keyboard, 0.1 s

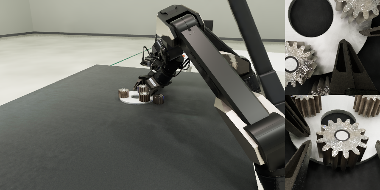R 4 315 945, -46 22 -86, -88 0 47, 77. L 31 313 894, -44 78 44, 70 -1 71, 0. Camera 332, 0 34 94, 100 0 0

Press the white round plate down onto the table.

R> x1
